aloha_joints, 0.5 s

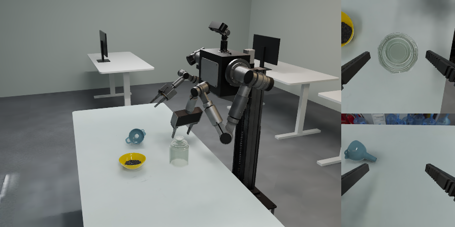R joints 64 -70 -68 -139 29 64 2, 316 -398 187, 80 1 -60, 0 -100 -1, 92. L joints -111 -90 124 -131 -36 123 19, 339 174 189, 7 -43 -90, -99 -17 0, 92. Camera 953 1673 902, -33 -88 -34, -94 35 0
[-1.932, -1.570, 2.168, -2.287, -0.633, 2.149, 0.326, 1.00, 1.125, -1.219, -1.184, -2.430, 0.513, 1.118, 0.035, 1.00]

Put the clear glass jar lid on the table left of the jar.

[-1.878, -1.560, 2.207, -2.250, -0.569, 2.069, 0.369, 0.77, 1.136, -1.222, -1.188, -2.433, 0.508, 1.129, 0.035, 1.00]
